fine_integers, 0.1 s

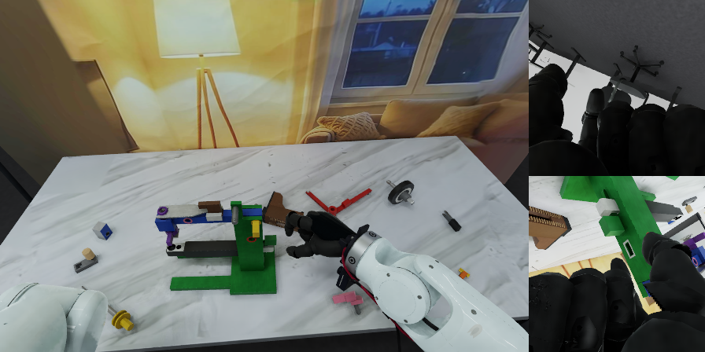R 411 -62 187, 3 90 -44, -100 1 -6, 27, tips 14 -126 203, 26 -148 199, -1 -111 118, 8 -116 107, 22 -114 97. L -235 454 65, -25 87 -43, -95 -31 -8, 32, tips -16 136 199, -6 166 192, -10 125 107, -2 127 93, 8 125 80. Camera 77 -4 704, 72 -1 -70, -4 -100 -2
41063,-6201,18729,-15494,14975,8946,2673,1407,-12606,20272,2574,-14787,19879,-90,-11147,11834,764,-11583,10722,2206,-11361,9654,-23496,45375,6494,-18165,12430,10747,3236,-1588,13550,19877,-561,16593,19219,-1049,12512,10717,-165,12689,9261,832,12480,8038

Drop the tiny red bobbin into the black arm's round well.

41068,-6211,18736,-15488,14977,8954,2842,1451,-12643,20244,2591,-14729,19841,-91,-11148,11833,767,-11581,10724,2205,-11361,9653,-20294,43657,6220,-19248,10578,11680,3127,-1580,13523,19884,-572,16609,19228,-1050,12513,10717,-165,12689,9260,828,12484,8033
